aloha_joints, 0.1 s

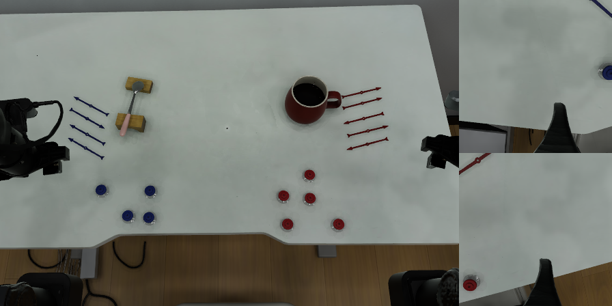R joints -20 96 -33 -5 28 2, 228 -379 165, 8 -2 -100, -29 -96 0, 51. L joints 6 96 -34 7 27 -7, 239 340 158, 10 2 -99, 11 -99 -1, 51. Camera -1 5 855, 35 0 -94, -2 -100 -1
[0.110, 1.676, -0.589, 0.114, 0.476, -0.118, 0.52, -0.353, 1.668, -0.572, -0.079, 0.481, 0.044, 0.51]

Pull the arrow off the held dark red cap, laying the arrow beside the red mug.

[0.164, 1.666, -0.610, 0.097, 0.513, -0.103, 0.52, -0.353, 1.668, -0.572, -0.079, 0.481, 0.044, 0.52]
